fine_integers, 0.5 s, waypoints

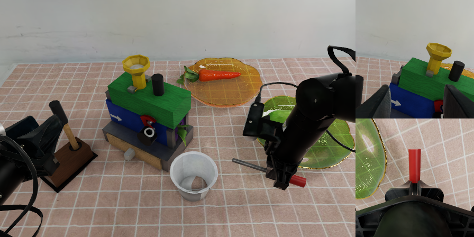R 306 -166 68, 8 7 -99, -93 36 -4, 9. L 270 224 261, 96 -25 -8, -23 -95 23, 42. Camera 13 19 529, 70 1 -71, -1 -100 -3
30567,-16612,6834,-17155,25062,288,867,26973,22379,26082,20905,-261,18808,4177

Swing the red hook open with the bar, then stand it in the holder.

33298,-13074,9440,-13165,26086,1441,0,32227,17119,30903,17804,407,18398,4166
